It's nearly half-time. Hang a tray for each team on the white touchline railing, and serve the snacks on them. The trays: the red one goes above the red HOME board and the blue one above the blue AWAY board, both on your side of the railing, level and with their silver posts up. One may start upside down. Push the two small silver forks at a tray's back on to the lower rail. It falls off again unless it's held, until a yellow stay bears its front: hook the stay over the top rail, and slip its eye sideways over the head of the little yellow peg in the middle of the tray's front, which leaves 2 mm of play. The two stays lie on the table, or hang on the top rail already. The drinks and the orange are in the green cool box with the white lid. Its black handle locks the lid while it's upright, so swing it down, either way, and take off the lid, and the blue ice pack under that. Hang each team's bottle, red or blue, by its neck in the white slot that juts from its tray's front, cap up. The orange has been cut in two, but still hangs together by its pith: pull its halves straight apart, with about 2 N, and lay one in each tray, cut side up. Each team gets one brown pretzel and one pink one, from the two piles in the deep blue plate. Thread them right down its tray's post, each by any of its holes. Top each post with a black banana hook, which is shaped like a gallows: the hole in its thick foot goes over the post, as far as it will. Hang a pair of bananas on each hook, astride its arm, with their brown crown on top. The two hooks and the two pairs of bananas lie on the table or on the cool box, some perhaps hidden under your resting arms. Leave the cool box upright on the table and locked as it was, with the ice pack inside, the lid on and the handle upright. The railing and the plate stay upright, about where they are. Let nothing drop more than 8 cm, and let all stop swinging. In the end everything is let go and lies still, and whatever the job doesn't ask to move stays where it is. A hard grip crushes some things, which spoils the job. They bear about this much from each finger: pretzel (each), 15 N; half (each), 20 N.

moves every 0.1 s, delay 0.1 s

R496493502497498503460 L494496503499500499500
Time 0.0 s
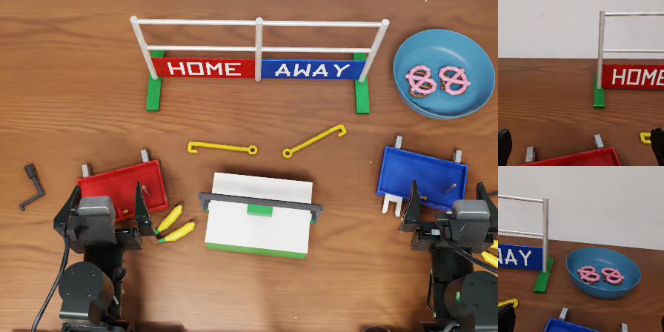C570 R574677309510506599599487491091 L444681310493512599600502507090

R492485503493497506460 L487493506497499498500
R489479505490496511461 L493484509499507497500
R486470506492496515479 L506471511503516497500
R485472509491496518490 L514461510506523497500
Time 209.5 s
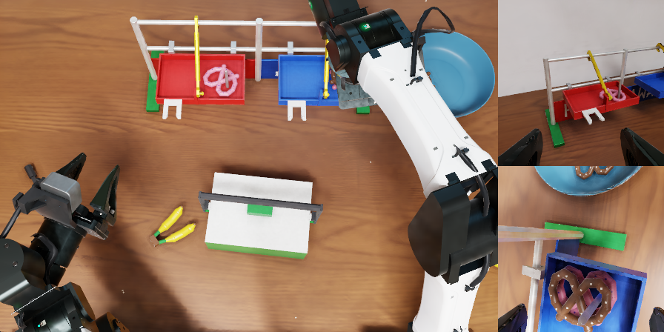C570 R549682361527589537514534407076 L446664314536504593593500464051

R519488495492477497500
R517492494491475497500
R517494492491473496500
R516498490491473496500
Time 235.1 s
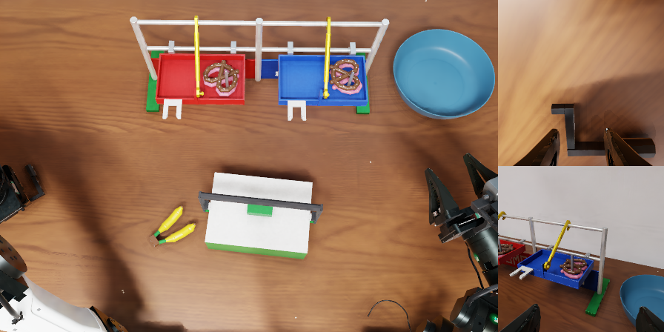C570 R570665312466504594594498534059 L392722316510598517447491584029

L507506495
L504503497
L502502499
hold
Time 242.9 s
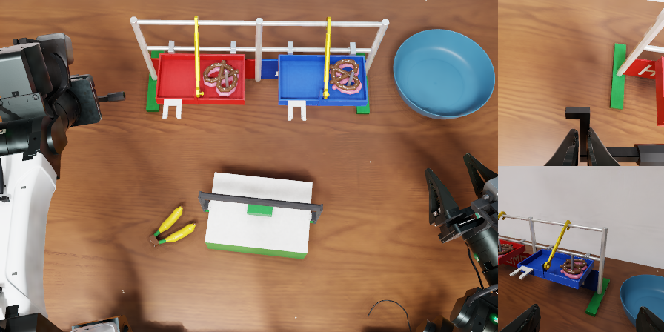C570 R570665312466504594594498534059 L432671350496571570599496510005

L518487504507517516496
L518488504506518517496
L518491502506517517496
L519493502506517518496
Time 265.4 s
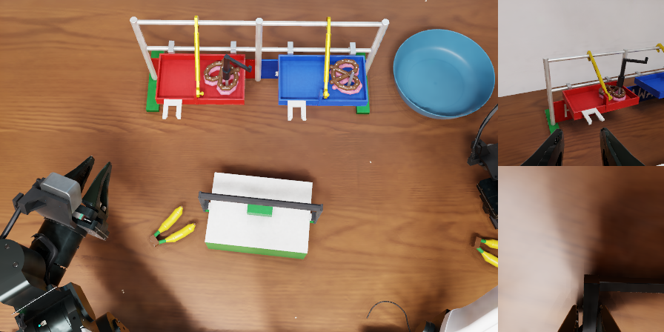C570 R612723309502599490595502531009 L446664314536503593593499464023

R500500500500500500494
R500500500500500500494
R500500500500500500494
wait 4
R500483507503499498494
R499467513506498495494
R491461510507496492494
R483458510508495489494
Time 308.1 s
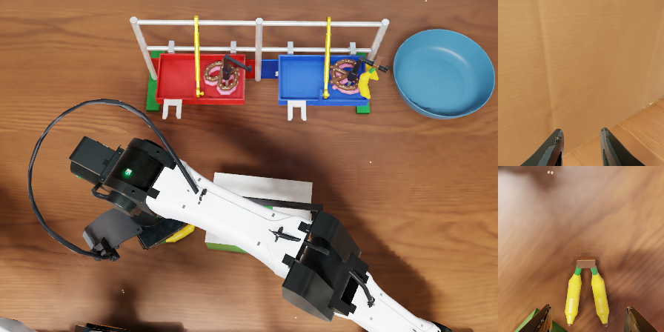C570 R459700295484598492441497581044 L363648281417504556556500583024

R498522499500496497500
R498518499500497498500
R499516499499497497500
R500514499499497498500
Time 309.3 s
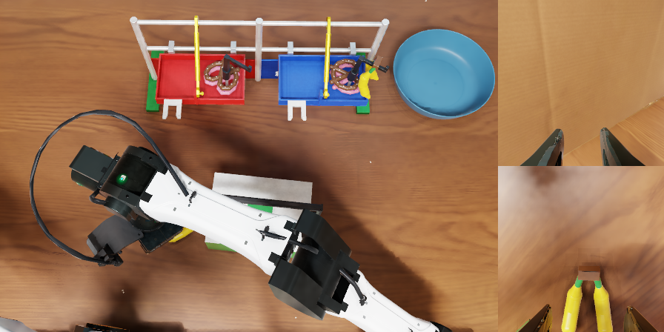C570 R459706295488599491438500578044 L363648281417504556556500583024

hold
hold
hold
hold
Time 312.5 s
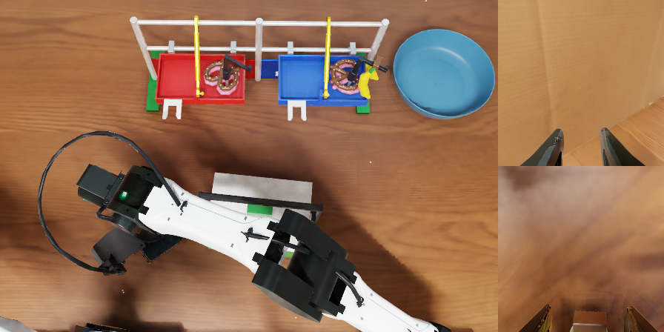C570 R457720293487599491438499578042 L363648281417504556556500583024

R500499501500500500484
R500499501500500500484
R500499501500500500484
R500499501500500500486
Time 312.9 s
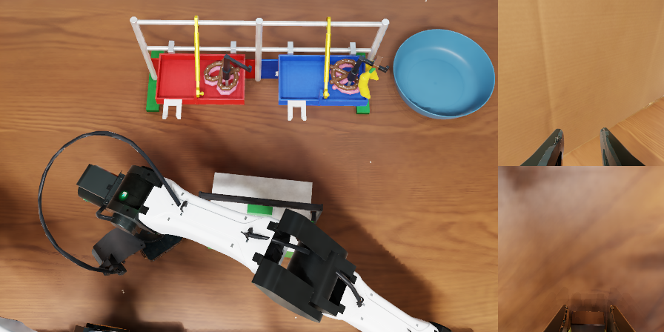C570 R457720293487599491438499578022 L363648281417504556556500583024

R500499501500500500487
R499499501500500501492
R499499501500500501492
R500499501500500500492
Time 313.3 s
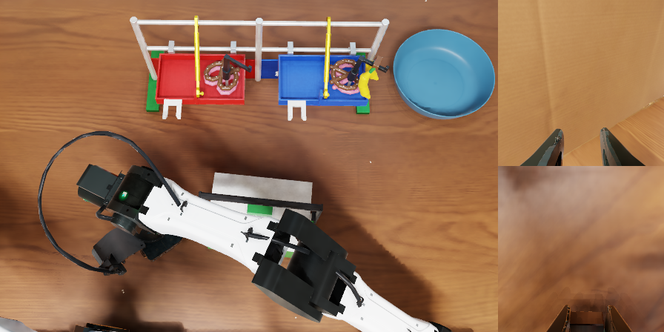C570 R457720293487599491438499578021 L363648281417504556556500583024

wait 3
R494482507501501504490
R489465512502503507490
R491461515500506508490
R497464519498510509490
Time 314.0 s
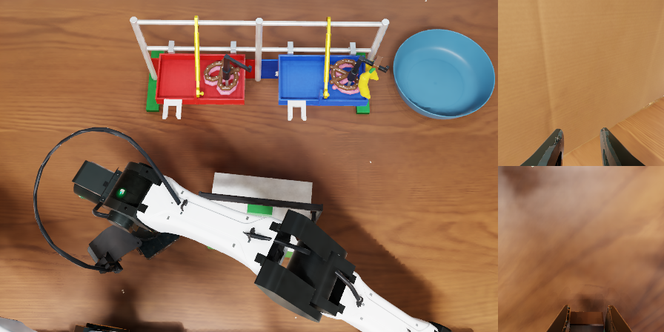C570 R455715294485599492438497579021 L363648281417504556556500583024

R497469522496513511490
R492465524495515515490
R486458524495516519490
R484452523495516522490
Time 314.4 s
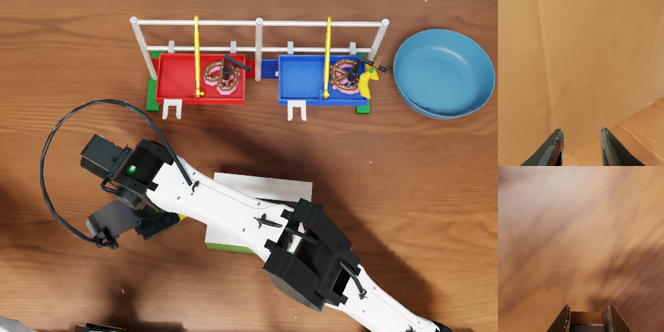C570 R454712302477597492449495586021 L363648281417504556556500583024

R485446523495516523490
R489444522494515522490
R492445522493514521490
R494446522493514521490
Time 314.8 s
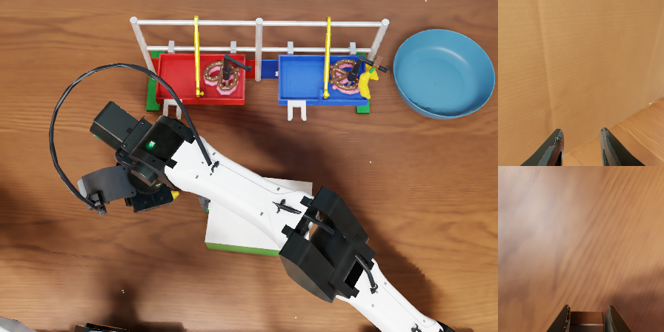C570 R448703312456590495466488593021 L363648281417504556556500583024

R497445523492513522490
R499442522492512522490
R502438522492511523490
R503435522493511524490
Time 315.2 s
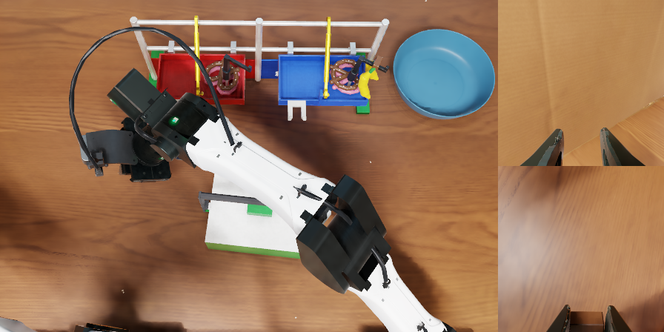C570 R445692324436577499484488598021 L363648281417504556556500583024

R507433521492510524490
R511433521492509523490
R517433521492508523490
R521432521493507524490
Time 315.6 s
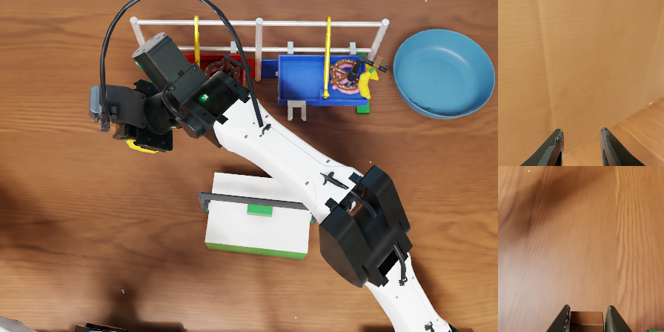C570 R446678335420560505499490599021 L363648281417504556556500583024

R527432520493507524490
R531432519494507523490
R538436517494507522490
R542440516495506521490
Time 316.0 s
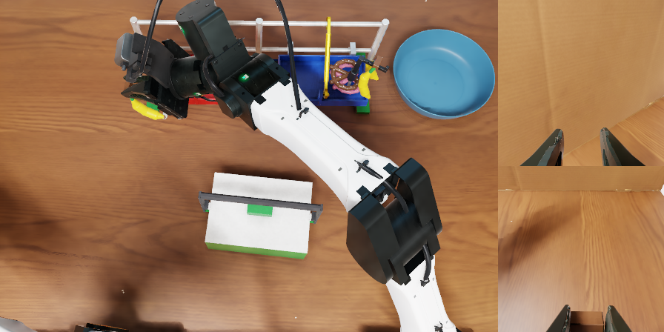C570 R454663346409539513512493599021 L363648281417504556556500583024

R544450512495506519490
R544458508496506516490
R538465503496506513490
R539468502498507512490
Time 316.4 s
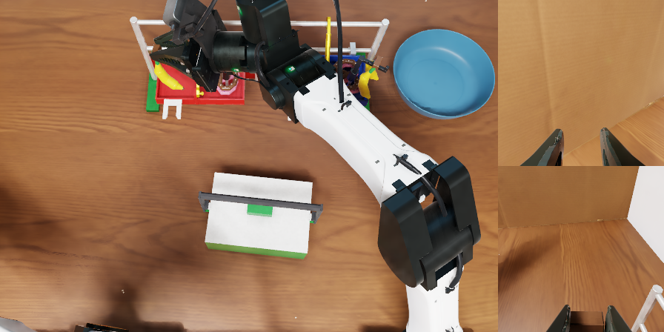C570 R465655354405525521521497598021 L363648281417504556556500583024

R541470503500509513490
R543472503501510512490
R544474502501511512490
R541477500501511511490
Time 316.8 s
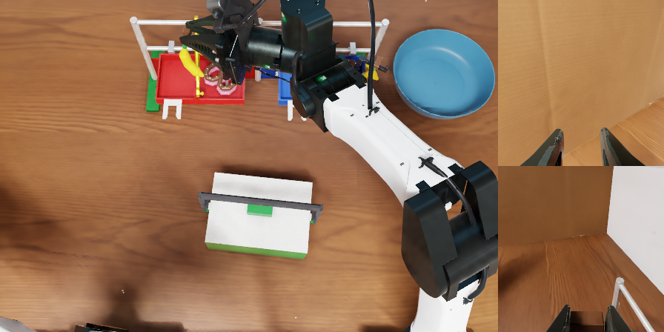C570 R477651358406512531531498595021 L363648281417504556556500583024

R538478499501510510490
R533480498501509508490
R524480497501507506490
R519484496501506505490
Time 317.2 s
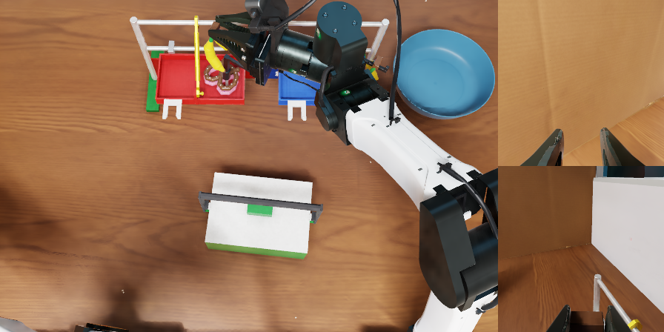C570 R487650360408504539539500592021 L363648281417504556556500583024

R517486495502506505490
R518488495502506504490
R518487496502505504490
R517485495503505504490
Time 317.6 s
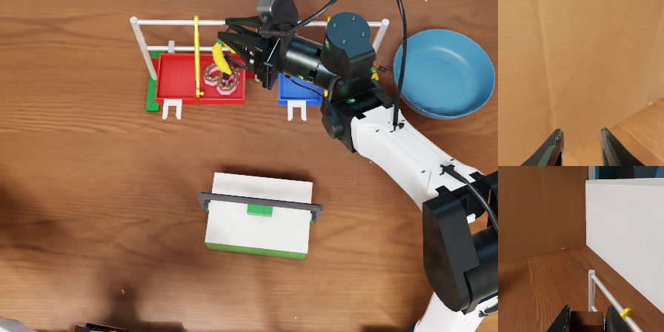C570 R490651360410502542543502590021 L363648281417504556556500583024

R516484495503505504490
R515485494503505504490
R515485495503504504490
R513483495503504503490
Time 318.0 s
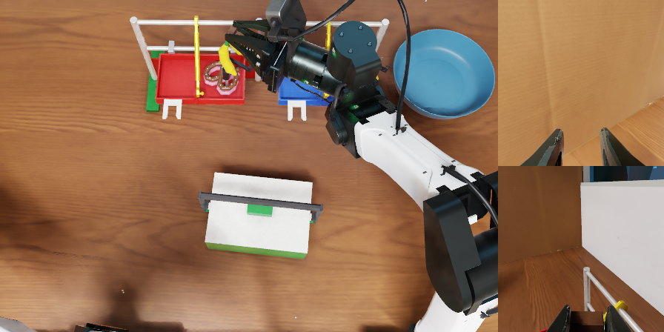C570 R492653360411500545545502589021 L363648281417504556556500583024

R510482495503503502490
R508481494503502502490
R508480494503502502490
R508481494503502502490
R508480494503502502490
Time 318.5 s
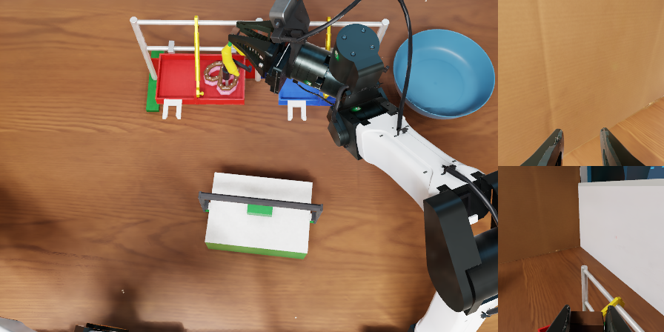C570 R494653360411500546546503589021 L363648281417504556556500583024

R507483496503502502490
R504491498
hold
R501503501
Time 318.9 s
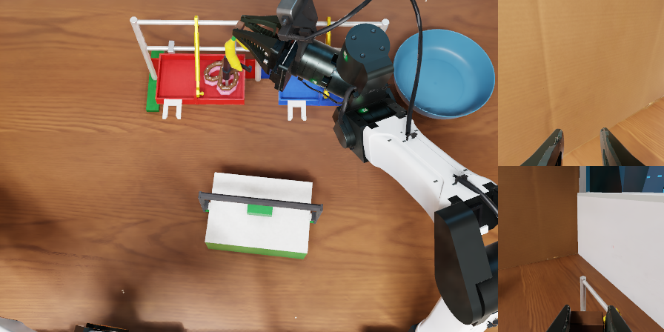C570 R495648358412496547547501588021 L363648281417504556556500583024

hold
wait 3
R501502501500500501490
R503504502500500502490
R503508502
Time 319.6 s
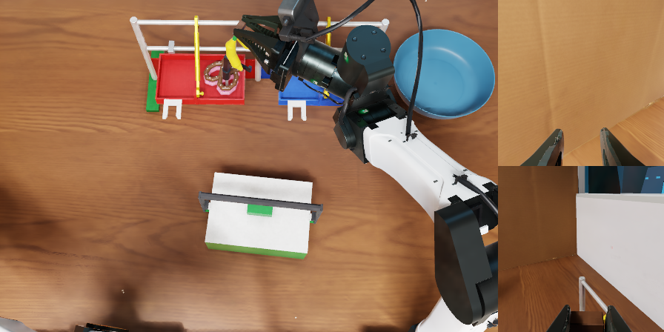C570 R496647358412495548548500588021 L363648281417504556556500583024

R501513502
R497515500497498499490
R494516500497498499490
R493525500497498499490
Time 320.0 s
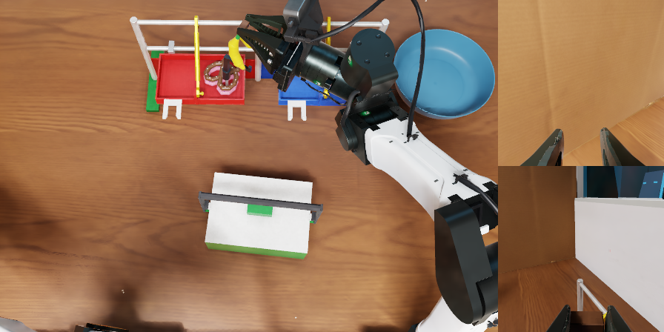C570 R497647359413493548548500588021 L363648281417504556556500583024

R492535501497498499490
R491545502495498498490
R491550503494498498490
R492545503495498498490
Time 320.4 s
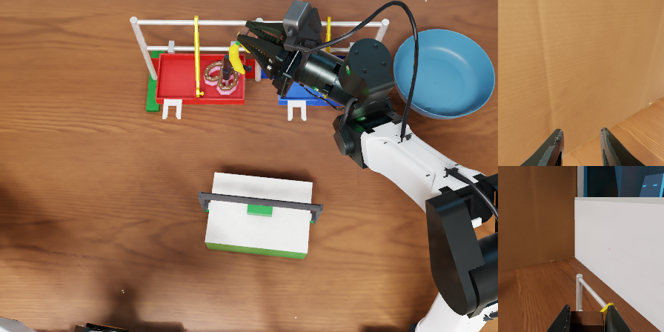C570 R497652359413492548548499588021 L363648281417504556556500583024

R492540502496498498490
R492535501496498498490
R493528500496498498490
R493527499496498498490
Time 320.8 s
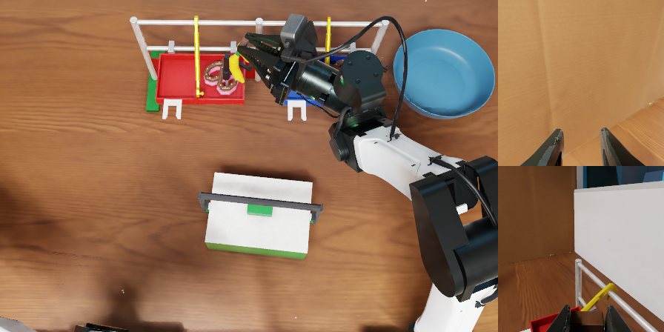C570 R496661359413493548548500588021 L363648281417504556556500583024

R492525499497498499490
R492527500497498499490
R492529500496498498490
R492528499495498498490
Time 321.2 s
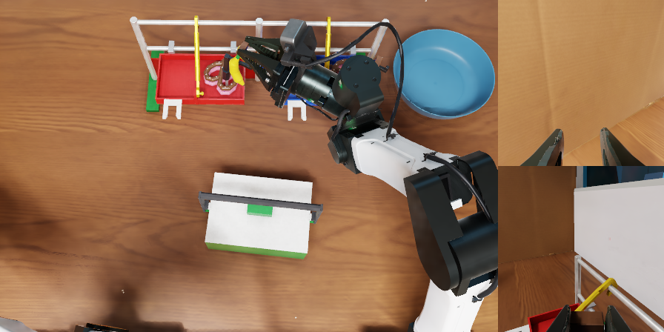C570 R496663360413492548548499588021 L363648281417504556556500583024

R492526499496498498490
R492523499496498498490
R492522498496498498490
R492519498497498499490
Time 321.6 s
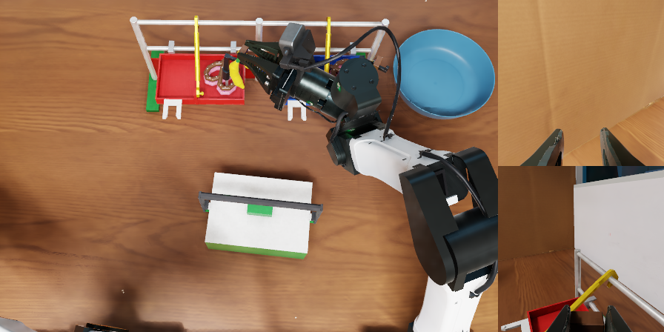C570 R496665360413493548548500588021 L363648281417504556556500583024

R492519498497498499490
R492519498496498498490
R492519498496498498490
R493515498497499499490
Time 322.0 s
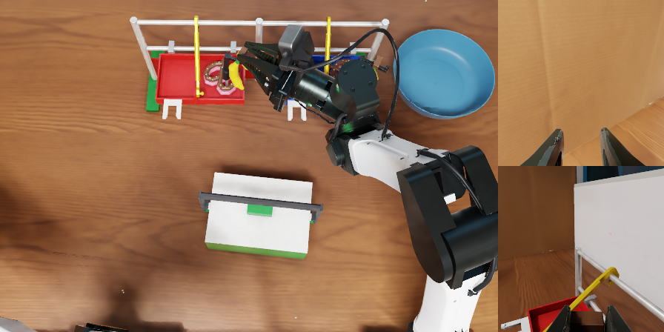C570 R496667360412493548548500588021 L363648281417504556556500583024

R495510499
R498504500
hold
hold
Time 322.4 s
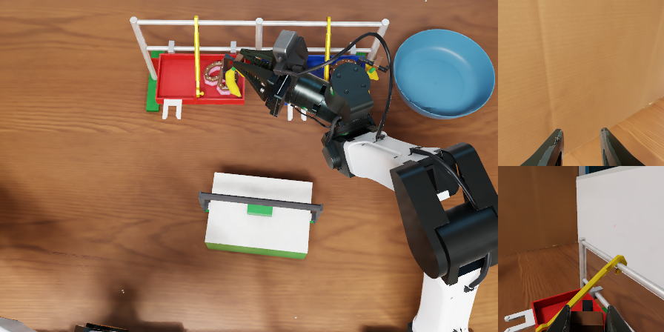C570 R494670359412495547547502588021 L363648281417504556556500583024

hold
R500499500500500500514 L504500515499505499510
R500499500500500500514 L509500529497509499510
R500499500500500500510 L512499541496513498505
L507494530496509500500
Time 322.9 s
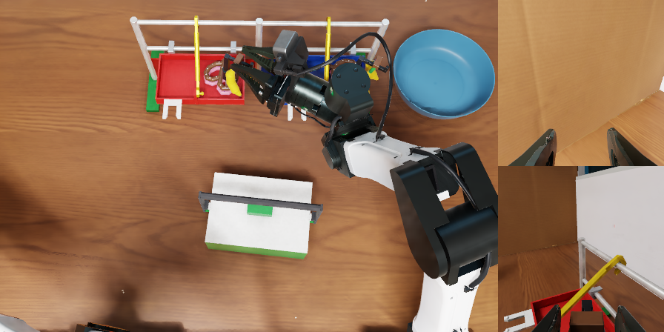C570 R494670359412495547547502588033 L366649286421507561561499579033

R510501498500501500500 L508491529494509502500
R520504496499502499500 L511496532492509501500
R525504494 L513496535492510501500
R528489492502502500500 L515496535491510502500
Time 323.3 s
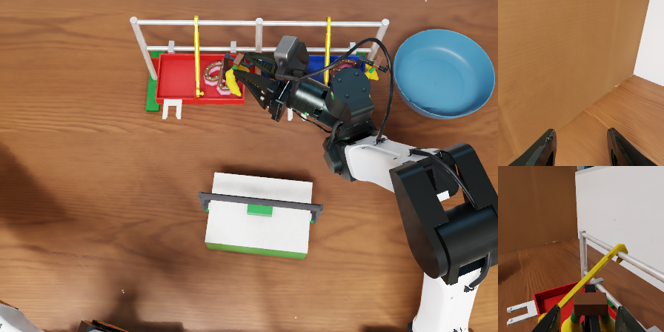C570 R496674358412498548548504588033 L370652297430514570571500570033

R529473489505501501500 L516496535490511502500
R525465487507500502500 L516495533490510502500
R528461485508500502500 L518495532490510503500
R531463482506501501500 L521496532490511504500
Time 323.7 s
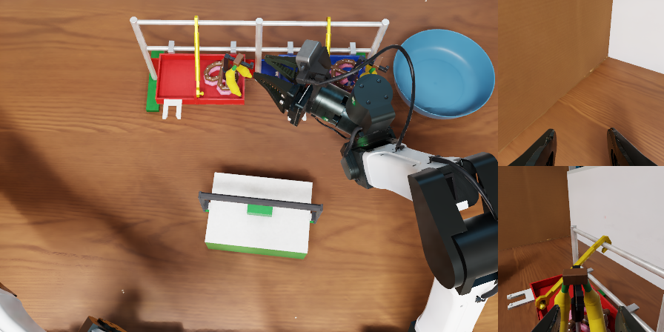C570 R504672356414497551551504586033 L377655308441524577580504560033

R531465482505501501500 L519496529491510504500
R531464480505502501500 L520496527491510504500
R532467478503502500500 L522496526491511505500
R532470477502502500500 L523495526491511505500
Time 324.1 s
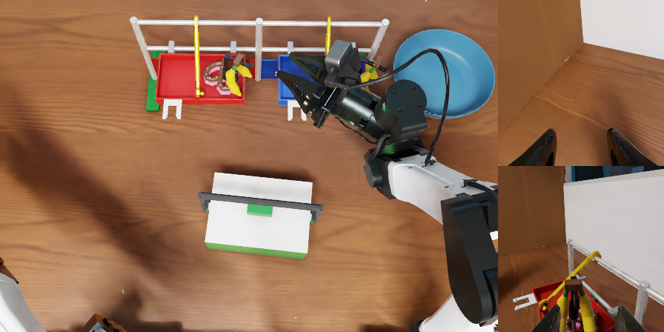C570 R514663352416495554554501584033 L386658318452534581588509547033

R533470474504503500500 L524496525491511505500
R532473471503503499500 L526496524491512505500
R531477471502503499500 L526496522492511506500
R532478471503504499500 L526496521492511506500
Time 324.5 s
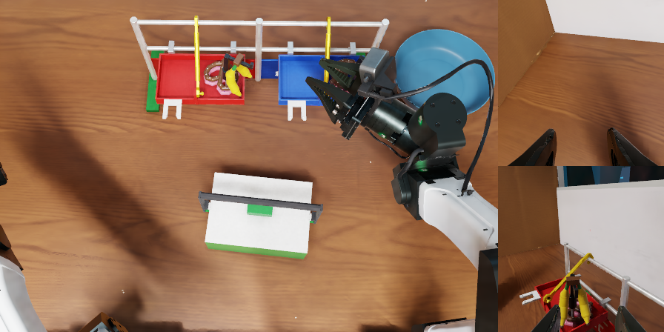C570 R525656344419496559559501581033 L396661325464542583593514533033

R533483470503505499500 L528497520492512506500
R532487470503505498500 L527496519492512506500
R533490470502506498500 L528496517492512507500
R534494470502508498500 L529495516493512507500
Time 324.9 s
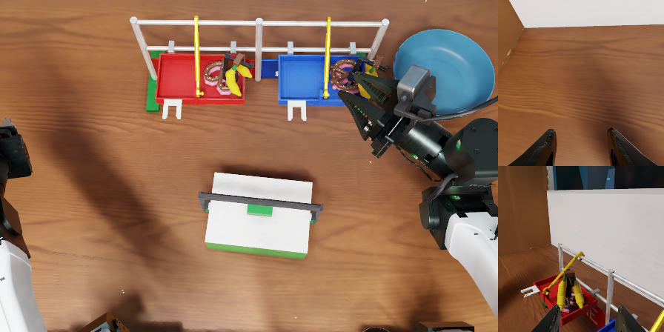C570 R536652336424496565565501576033 L406664331475551583597518518033

R532496471502508498500 L528495515493512507500
R532500473502509497500 L529496514493512507500
R533504474502511497500 L531496513493513508500
R530505476502510496500 L529496511494512508500
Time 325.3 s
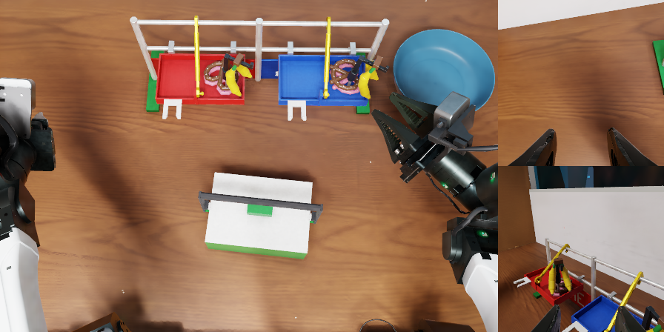C570 R547652328433497574574502567033 L418666334485558580597522502033

R530508476501511496500 L529496510494513508500
R531511476501513496500 L531497508493513508500
R526510479502511496500 L528496508494512507500
R526512480502512495500 L530495507494513508500
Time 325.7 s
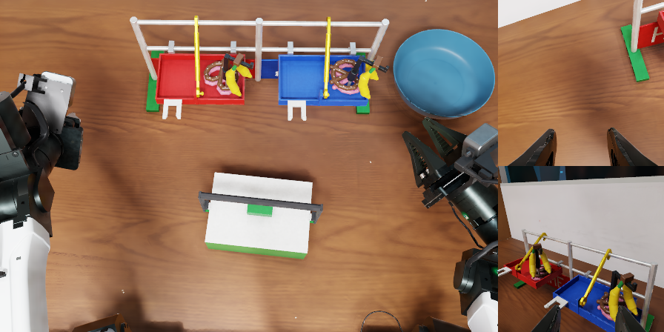C570 R558656321446500584584502554033 L429668336494565576595526485033

R528517479500514496500 L532495505494514509500
R523515481501512496500 L528495505496513508500
R518515484500510496500 L529495503495514509500
R517519486497509497500 L534497500493516509500
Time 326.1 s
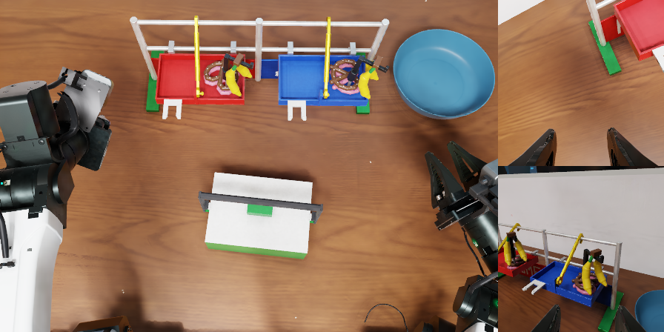C570 R567661315461502592592500539033 L441670336502572569590529467033

R512516490498506497500 L526495502496512508500
R505506494501502496500 L527494501497513508500
R500501496502500497500 L531496497495515509500
R499500497501499497500 L539497494494519510500
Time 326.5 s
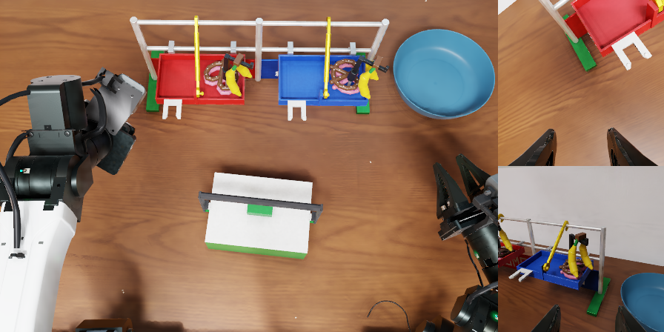C570 R571665313467505594594501533033 L450672334507577563583531453033

R500500497 L539497493494520511500
R500499497 L537496491495520512500
R499498498 L536495490495520512500
R498498498 L534495488496520512500
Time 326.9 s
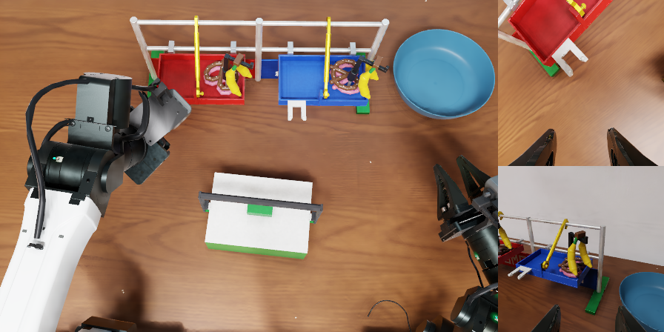C570 R571665312467505594594499533033 L464674329513584553567532433033

L533495487496520512500
L531496485496521512500
L530495484496521512500
L528496482497521513500
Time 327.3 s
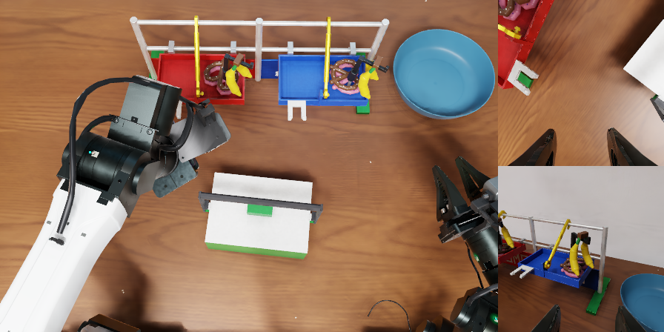C570 R570665312466505594594498534033 L475675322514590542546532417033

L527496481497522513500
L524496480497522513500
L521495482498521512500
L515494489500515509500
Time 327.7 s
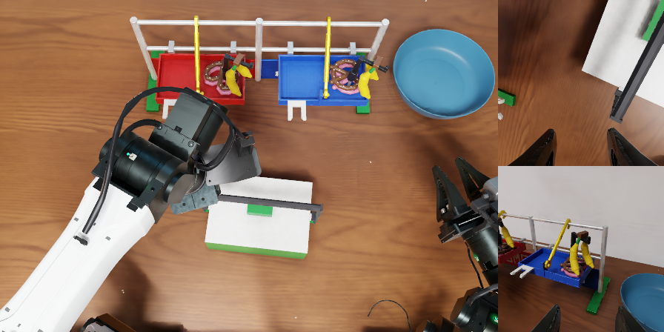C570 R570665312466505594594498534033 L484676313511594532522529407033

L513494491500514508500
L511495491500513508500
L512496490499513508500
L510495493500511506500
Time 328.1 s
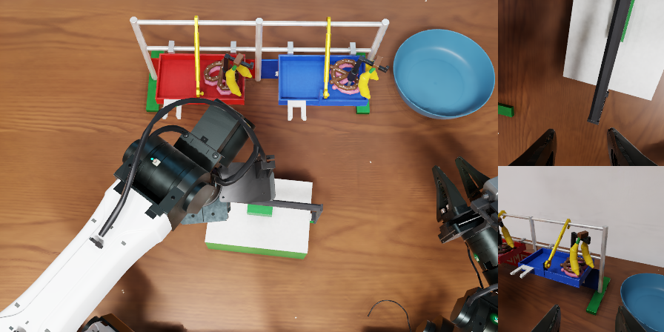C570 R570665312466505594594498534033 L487676307507596527505527404033

L508497497501509505500
L507499498501507504500
L507501498501507504500
L506503498501507504500
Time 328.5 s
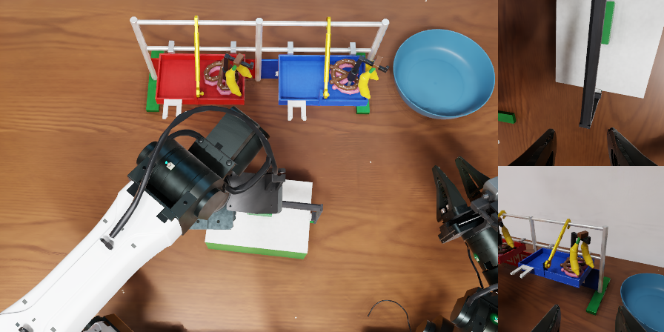C570 R570665312466505594594498534033 L490677305506596526496526404033

L506505498500507504500
L505506498500506504500
L504506498500504504500
L502504499500503503500
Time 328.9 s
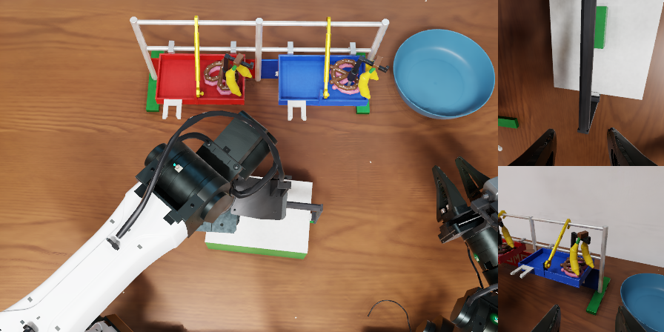C570 R570665312466505594594498534033 L491678304505596526492526404033

L501504499500502503500
L501504500500502503500
L501504500500502503500
L500503500
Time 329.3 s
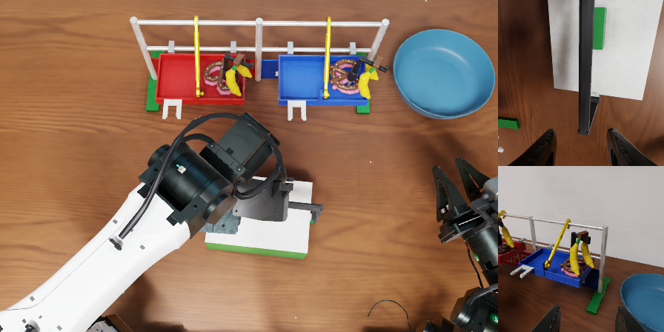C570 R570665312466505594594498534033 L491678304504596526491526404033

hold
hold
hold
hold
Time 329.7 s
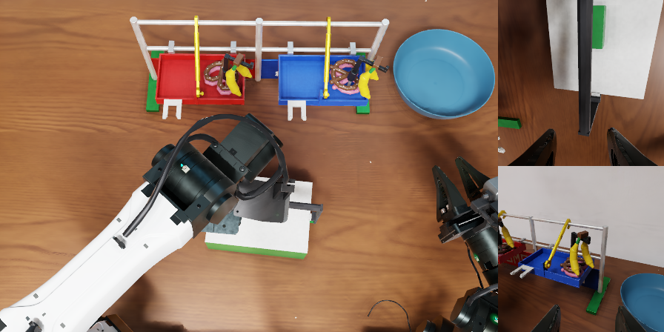C570 R570665312466505594594498534033 L491678304503596526489526404033

L500512503
L500521506
L499523505
L498520504
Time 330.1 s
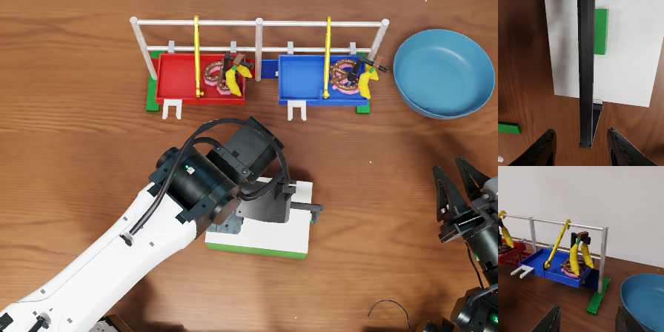C570 R570665312466505594594498534034 L492683305504596527488527404033

L498515505
L497512504
L497510504
L497509504
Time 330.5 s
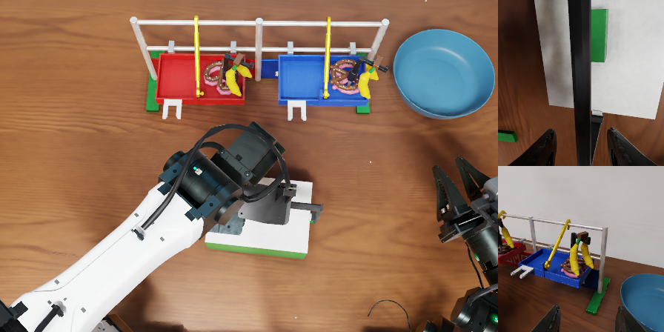C570 R570665312466505594594498534034 L493688306503596526487527404033

L497509504
L497509504
L498508504
L498507504
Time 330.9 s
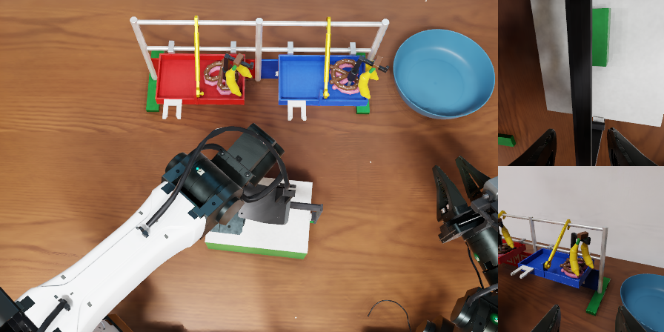C570 R570665312466505594594498534034 L493691307503596526487527405033

L497505503
L497503502
L497501502
L498500502
